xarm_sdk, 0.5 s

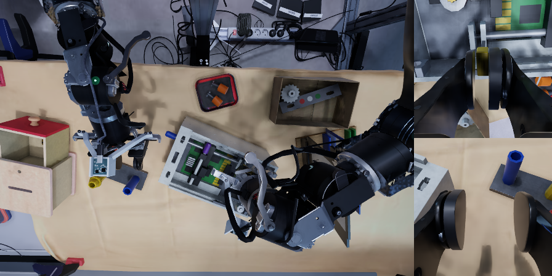R 350 -177 148, 90 -3 -43, -2 -100 2, 38. L 371 76 144, 24 -13 -96, -42 -91 2, 9. Camera 148 1 553, 32 -1 -95, -1 100 -2
right.set_servo_cartesian([349.5, -176.6, 148.3, 177.0, -64.8, 1.3])
right.set_gripper_position(363)
left.set_servo_cartesian([370.9, 76.5, 143.8, 179.0, -15.5, -24.4])
left.set_gripper_position(84)

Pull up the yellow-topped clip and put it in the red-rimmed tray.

right.set_servo_cartesian([376.6, -125.7, 140.3, 186.7, -58.2, -1.4])
right.set_gripper_position(357)
left.set_servo_cartesian([268.7, 61.7, 138.9, 167.1, -20.5, -46.1])
left.set_gripper_position(0)
